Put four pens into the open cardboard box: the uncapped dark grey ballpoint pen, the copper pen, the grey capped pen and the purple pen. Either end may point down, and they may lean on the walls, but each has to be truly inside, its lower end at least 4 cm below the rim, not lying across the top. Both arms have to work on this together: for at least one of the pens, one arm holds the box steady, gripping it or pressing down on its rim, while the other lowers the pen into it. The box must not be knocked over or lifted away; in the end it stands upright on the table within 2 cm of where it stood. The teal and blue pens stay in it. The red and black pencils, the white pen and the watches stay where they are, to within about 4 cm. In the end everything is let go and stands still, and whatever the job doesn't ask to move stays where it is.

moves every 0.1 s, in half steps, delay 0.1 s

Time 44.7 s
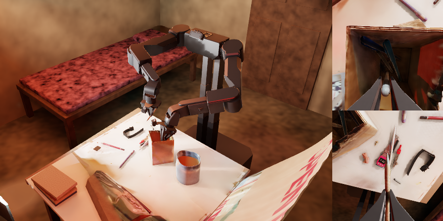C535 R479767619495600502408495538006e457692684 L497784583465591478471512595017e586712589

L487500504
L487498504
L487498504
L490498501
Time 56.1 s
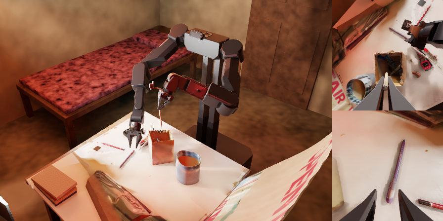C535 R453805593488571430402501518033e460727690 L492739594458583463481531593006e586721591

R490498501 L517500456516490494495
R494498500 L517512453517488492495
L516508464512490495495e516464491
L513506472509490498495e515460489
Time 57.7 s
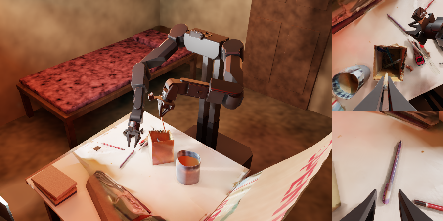C535 R452805593486570430402500519033e460727690 L495744585467593482471509595006e588705588

L507500493
L503498497
hold
hold
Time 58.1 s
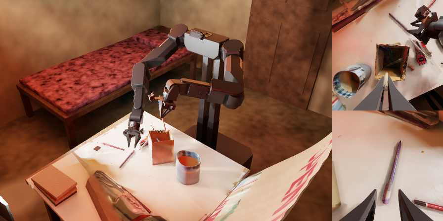C535 R452805593486570430402500519033e460727690 L496744584468593481471509595006e589705588

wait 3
L496508487499500499509
L491516475
L493544477
L495568488e493508501
L498574504e493508501
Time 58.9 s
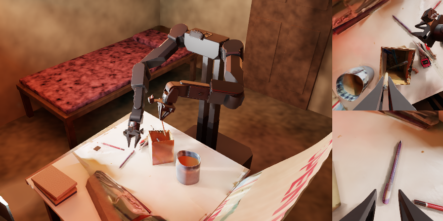C535 R452805593486570430402500519033e460727690 L494747580466592479470511595006e589705588

L505582506502502493500
L501578499
L504578502
R500524503 L504584507
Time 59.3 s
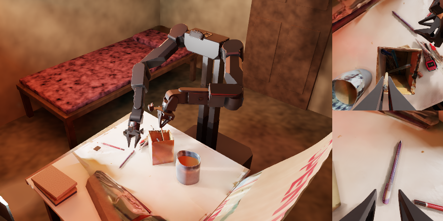C535 R452805593486570430402500519033e460727690 L495759580467592479471511595006e588708588

R500546503501498499500 L497580508
R498556507 L495576510
R511552509 L494570514
R510536508 L492558512
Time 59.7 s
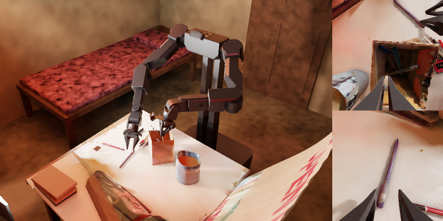C535 R450810593486570430402500519033e463729688 L496773579468592479470511595006e588714589

R505524506 L492552512
R507522505 L494548514
R512522505 L492540515
R515522505 L494534514
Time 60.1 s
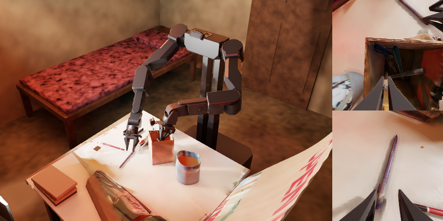C535 R449811593486570430402500520033e465731687 L496779579468592479470511595006e587717590

R514520506 L494526514
R514520506 L494526514
R514522504 L489526515
R514522504 L491530516
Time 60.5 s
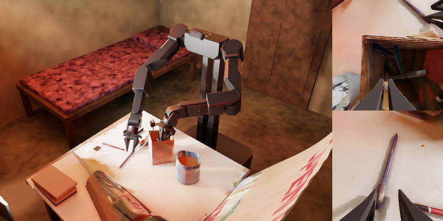C535 R449812593486570430402500520033e465731687 L496782578468592478470512595006e587718591

R515524505 L493532517e491528511
R514520506 L494524514e494524508
R511518506503498500495 L492518518506500500516
R512516505503498500495 L487504512504500502516
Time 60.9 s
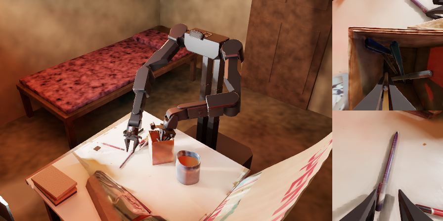C535 R449814593486570430402500520032e466732686 L497786579469593478471512595011e586721591

R514516506504498499495 L487502512504502502511
R515514505503498497495 L487504512
R514514504501498499495 L487502512
R514512504501498499495 L491504511
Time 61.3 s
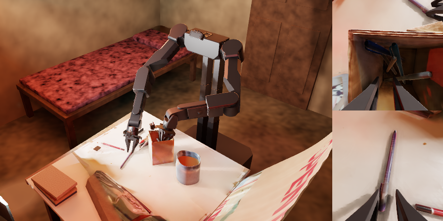C535 R449814593486570430402500520024e467732686 L496786579468592479471512595021e586721591

R508508503501498499495 L498506507
R504504502501498499495 L500504503
R501504501501500501495
R500504503501500501495
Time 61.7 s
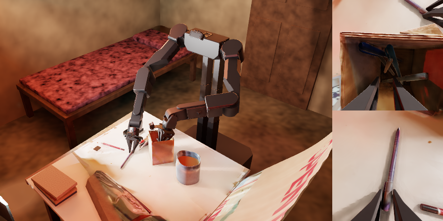C535 R450815593487570430402501519016e467733686 L495787580468593480471511595021e585722592

R503504503500500500495
R501502504500500500495
R498502504501500499495
R498502504500500500495
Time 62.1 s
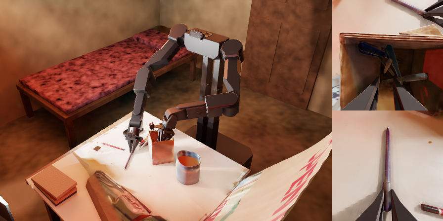C535 R451815593487570430402500519010e467733686 L495787580468593480472511595021e585722592

R498502504500500500495
R498502504500500500495
R498502504500500500509
hold
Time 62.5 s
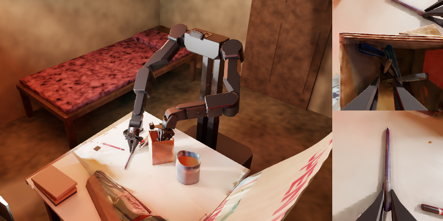C535 R451815593487570430402500519010e467733686 L495787580468593480472511595021e585722592

hold
hold
hold
hold
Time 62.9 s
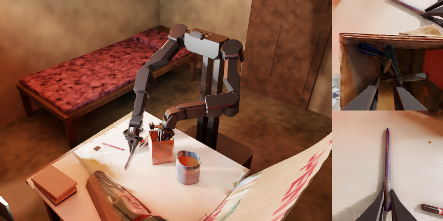C535 R451815593486570430402500519010e467733686 L495787580468593480472511595021e585722592

R500502503501500499490 L500480500
L500460500
R499482501 L497434500
R499464501 L496410498
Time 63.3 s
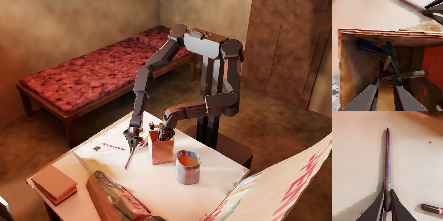C535 R451815593487571431402500519010e465732687 L495784582471594482472509595021e585720591

R497438497 L499398493494500505500
R496414487 L506402489
R498408477492488510491 L509440495495502512500
R504420478495478518491 L513472496495504521500
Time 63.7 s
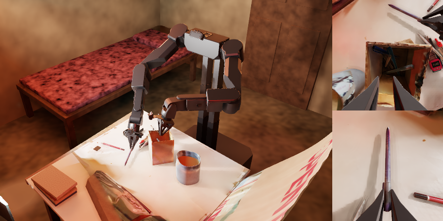C535 R451806595487572432402499518010e460728691 L493767581466592480471510595021e588715590

R502432485497474524491 L528498499496502525500
R499436490499474525491 L537512502496502528500
R493428493498472528491e474454513 L535510506493504531479
R493424493500470530491e474450513 L534504507493506534479e579538510
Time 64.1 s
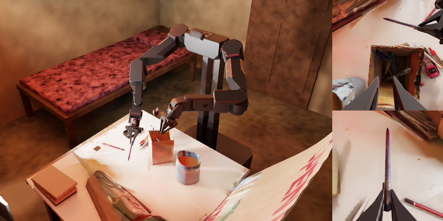C535 R451798595487571430401483501010e456721692 L496767581450584478471507595016e597717590

R496424493499472525491 L534504507494506532490e577538514
R495420491497472530491 L536508508497504532500
R493422493497470530491 L534506505493504534500
R496426496500470527491 L534504505491504532500
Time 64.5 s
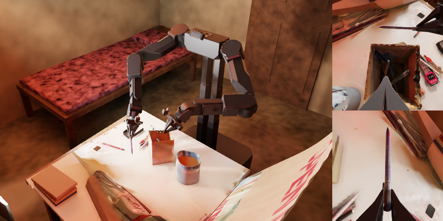C535 R451787595488569429408465481010e451712695 L499768582430568478473503596000e609725592

R493426498498472528491 L535506506494504532500
R495424497497470530491 L534504505494504532500
R496426498500470530491 L535506503493502531500
R496428498500472530491 L535506503493502531500
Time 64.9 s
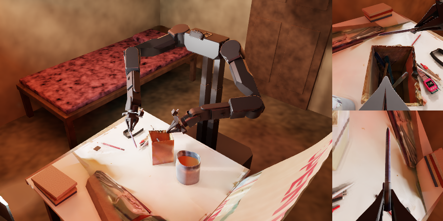C535 R451777597489568428423448462010e449702696 L503769584414546477475501597000e619729595

R499424499498472528491e491444514 L527522503496502517500
R499426501498470528491e489448518 L520540495
R499426501497472527491 L510534491
R500420497497472527491 L509538492
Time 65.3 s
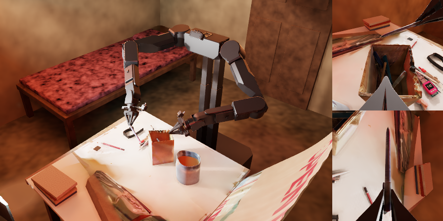C535 R451767599491568427444436447010e447692698 L506772584409535478476499597000e624732598

R506420497498470528491 L507530502
R506426500500470530491 L505526506
R508430500500472530491e498454515 L507520507
R511428498498472528491e499458517 L505518506
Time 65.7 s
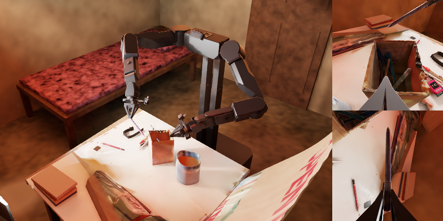C535 R452755600492568427476428435010e447681700 L507775583409534477475500597000e624733598

R519426494496472522491 L505516506
R523420490496470528491 L505516506
R529420485497470530491 L505516506
R537438488501470528491 L505516506
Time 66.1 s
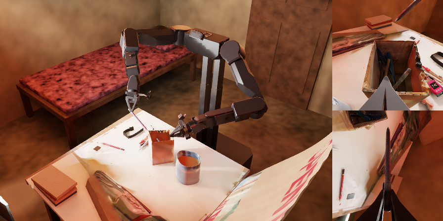C535 R454746601494567426497426433010e448674702 L507775583409534477475500597000e624733598

R549448483501468528491e515468489 L505516506
R556448479500468530491e516474488 L504514507
R560448471496470522491 L505514506
R565454471499466525491 L505514506
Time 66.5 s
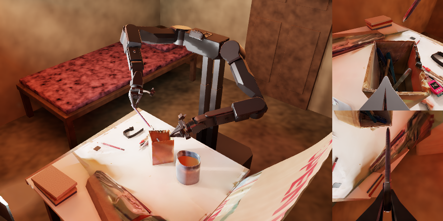C535 R460740600494568427525430433010e450668700 L507775583409534477475501597000e624733598

R563452468500466530491 L505514506
R557460471500468530491 L505514506
R555474472501470528491e529482469 L505514506
R555476472501470528491e527488470 L505514506
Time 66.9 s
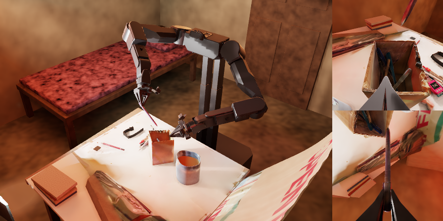C535 R470735595497568427553439441010e456662695 L507775583409534477475501597000e624733598

R561472467499470525491 L504512504
R567476464500468527491 L505514506
R561476464500468530491 L505514506
R550478466500470530491e537486467 L505514506
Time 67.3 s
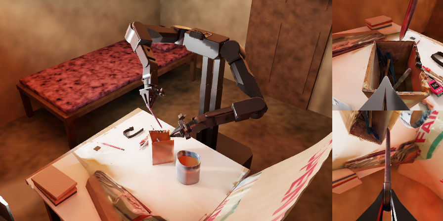C535 R481734591500570428574452453010e462661689 L507775583409534477475501597000e624733598

R528482477500484518491e515500484 L505514506
R527482476497488511491 L504514504
R531484472498484515491 L504514504
R534488472499482517491 L505514506
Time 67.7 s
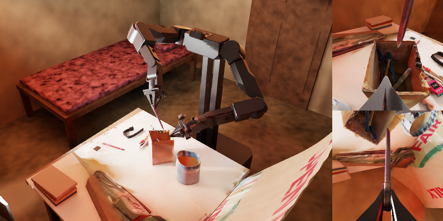C535 R488733587500570429587465465010e466660684 L507775583409534477475501597000e624733598

R524486479499488511491e516500485 L505514506
R507482481497492511491e505504493 L504514507
R508482479495494507491 L504514504
R512492484498492507491 L505514506
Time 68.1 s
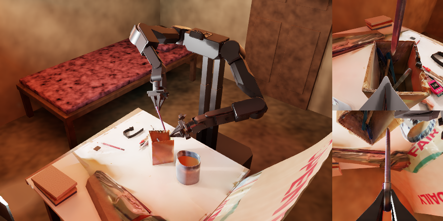C535 R491734585500571430592473472010e470660681 L507775583409534477475501597000e624733598

R514490482498492510491 L504514504
R518490481498492510491 L504512504
R515492481499490511491e508510488 L505514506
R508490485500494508491e500514494 L505514506
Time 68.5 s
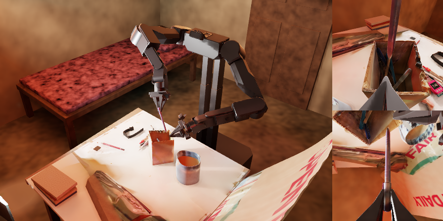C535 R493735584500571430595479478010e471661679 L507775583409534477475501597000e624733598

R508490488 L504514504
R506484489 L505514506
R503478489 L505514506
R502480490 L504514504
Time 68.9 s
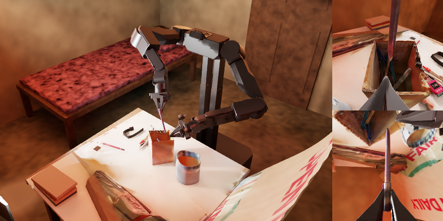C535 R494736583500572431596480479010e470663679 L507775583409534477475501597000e624733598

R503484492 L504514504
R503488495 L505514506
R503490495 L504514504
R503494497 L505514506
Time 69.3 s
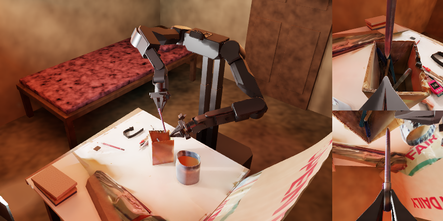C535 R494735582500571430596480479010e471663679 L507775583409534477475501597000e624733598

L505514506
L505514506
L505514506
L505514506
L505514506
R501530499500498500509 L505514506502500496509
R501560499 L505514506
R499588501 L504514507
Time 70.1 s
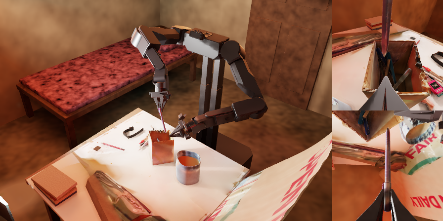C535 R494735581500570429596480480010e471664678 L507775583409534477475501597000e624733598

R500602506e485580484 L504512507
R494596505e485580486 L504514507
R496594504503504495500 L504512507
R494584500 L504512507
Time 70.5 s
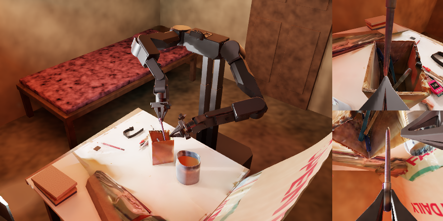C535 R495751582500571429596480480010e469676675 L507775583409534477475501597000e624733598

R494584500 L504514507
R499590501 L504512507
R497586505e497574497 L504514507
R493576507e493570501 L504512507
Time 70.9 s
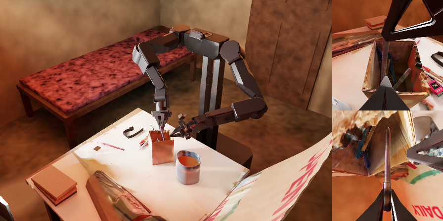C535 R495766580500570429597482482010e470688673 L507775583409534476475501597000e624733598

R495558507503502495500 L504512507
R493538504 L504514507
R486524502 L504512507
R490524504 L504514507
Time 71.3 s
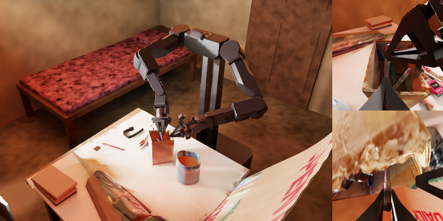C535 R495773580501570429596479481010e470696672 L507775583409534476475501597000e624733598

R495522507503502500514e494524505 L504512507
R498518507503502500512e494522505 L504514507
R501514507502502496507 L504514507
R497512505 L504512507
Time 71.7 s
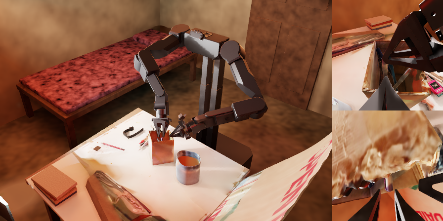C535 R495774580501571429596480481022e469698672 L507775583409534476475501597000e624733598

R497512505 L504512507
R497512505 L504512507
R497510505 L504512507
R496504504 L504512507
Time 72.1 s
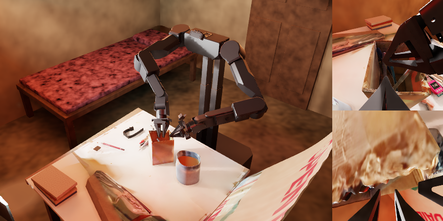C535 R496776581501571429596479481022e469698673 L507775583409534476475501597000e624733598

R494484503 L504514507
R496464501 L504512507
R499440499 L501500507
R506418497 L498486507
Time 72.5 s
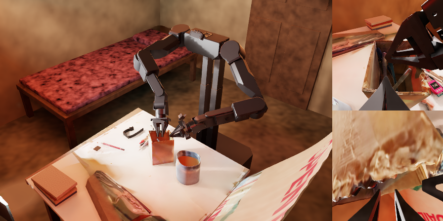C535 R494773581500572430596480479022e468697674 L507775583409534476475501597000e623733598

R502428523 L498474504
R494448554 L498462504
R491468562 L499456501
R497466562 L499436499
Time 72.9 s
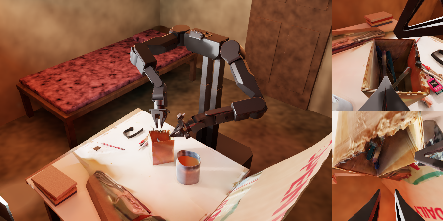C535 R491762586499571430596480479022e463688678 L507775584411538477475500597000e623732598

R501458561 L500422494497500505500
R505460557499494499500 L496414490494500508500
R496464555499496499529 L513408496494502508500
R498466555499496499529 L533402500497500508500
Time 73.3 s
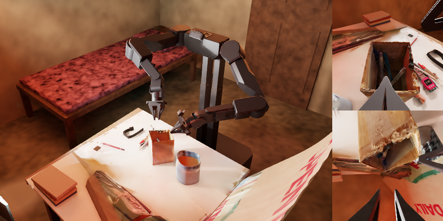C535 R488756597499571430596480479027e456683687 L508770586411541479476499597000e625730597

R502470544500496500517 L534408496494500508500
R506482522 L527414500492500510500
R512490505 L521420505495500510500e535478506
R511496503 L524420506497502508500e539476508
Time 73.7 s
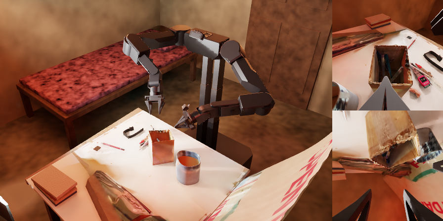C535 R486753603499571429596480479049e452680693 L514759587411540478476500597000e632724598

R511494503 L521434503497500508500
R513496502 L521448503497500505540
R511496501 L515450505497500505540
R508494500 L514450501494500505538
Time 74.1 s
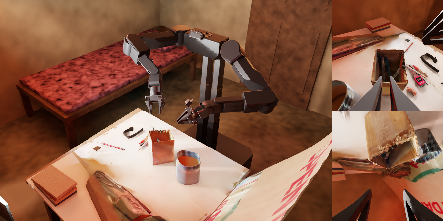C535 R487753604500571430596480480049e452680693 L517754588411539478476499597022e636722598

R506496500 L511454501495500507518
R506498500 L511454501495500507507
L513454499497500505500
L511454501497500505500
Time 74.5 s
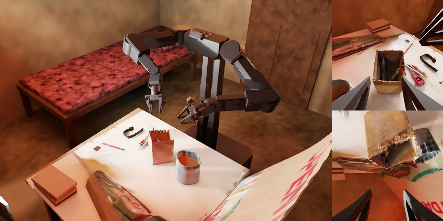C535 R487752604500571429596480480049e452680693 L519752588411539478476500597049e638720599

L509458498495500507500
L504462499495500507500
L503466497
L503468497497500505500
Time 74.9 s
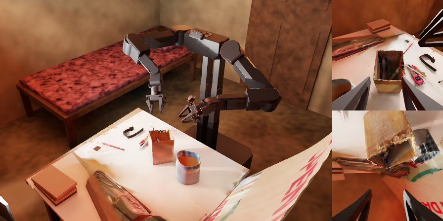C535 R488752604500571430596480480049e452680692 L520750589411539478476500597049e640719599

L503468497497500505500
L503468497497500505500
L503476497
L499484499
L499490499
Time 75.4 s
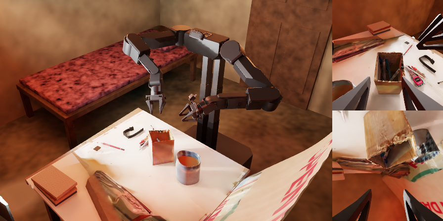C535 R488752604500571430596480480049e452680692 L521748588410537477476500597049e640718599

L500494500
L500496500
hold
hold
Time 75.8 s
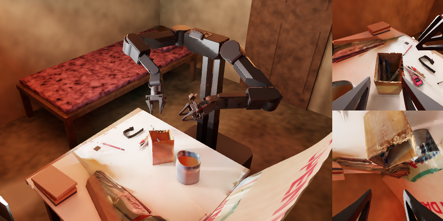C535 R488752604500571430596480480049e452680692 L521747589410537478476500597049e641718599

hold
hold
hold
hold
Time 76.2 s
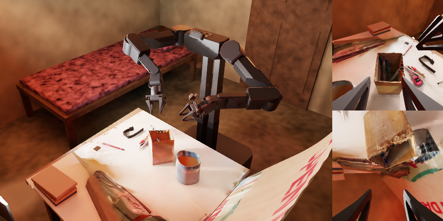C535 R488752604500571430596480480049e452680692 L521747589410537477476500597049e641718599

hold
hold
hold
hold
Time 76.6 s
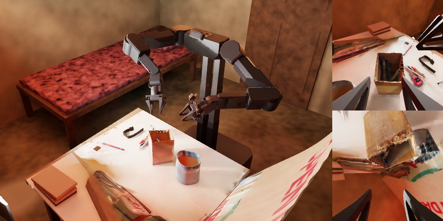C535 R488752604500571430596480480049e452679692 L521747589410537477476500597049e641718599

hold
hold
hold
hold
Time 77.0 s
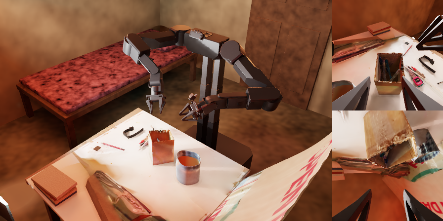C535 R488752604500571430596480480049e452679692 L521747589410537477476500597049e641718599

done
